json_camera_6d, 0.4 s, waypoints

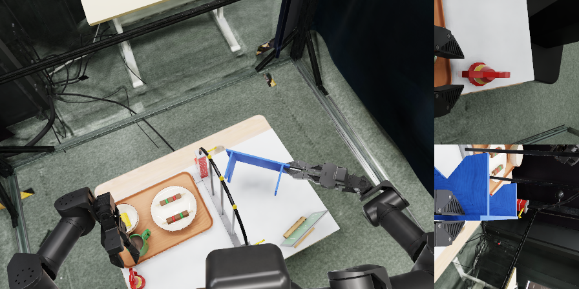R 254 84 1259, -89 -17 43, 28 -94 20, 7. L -304 403 1208, 19 80 57, -95 31 -11, 40. Camera 1359, -2 -44 -90
{"right": {"position": [0.254, 0.084, 1.259], "rotation": [-0.368, -0.302, -0.879, 0.279, -0.938, 0.205], "gripper": 0.007}, "left": {"position": [-0.304, 0.403, 1.208], "rotation": [0.265, 0.514, -0.816, -0.945, 0.307, -0.114], "gripper": 0.040}}

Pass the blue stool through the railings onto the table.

{"right": {"position": [0.273, 0.088, 1.268], "rotation": [-0.478, -0.040, -0.878, 0.269, -0.958, -0.103], "gripper": 0.000}, "left": {"position": [-0.307, 0.408, 1.209], "rotation": [0.269, 0.518, -0.812, -0.947, 0.296, -0.125], "gripper": 0.040}}
